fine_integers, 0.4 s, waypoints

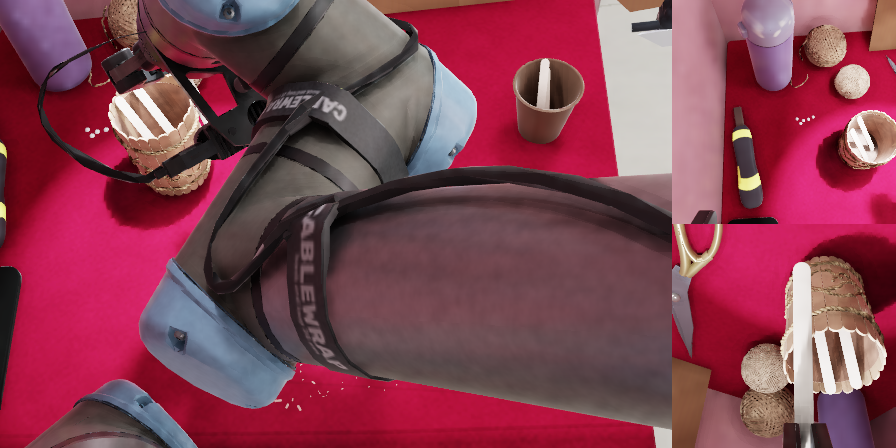R 454 193 204, 48 36 -80, -60 80 0, 8. L 370 364 409, 45 -1 -89, 3 -100 3, 87. Camera -1 -2 700, 50 9 -86, 5 -100 -8
45441,19344,20404,-7939,23833,2667,818,37046,36441,40941,30365,519,7285,8748

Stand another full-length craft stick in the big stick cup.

47222,23955,22609,-10697,20431,5037,33,37048,36443,40943,30365,520,7285,8757
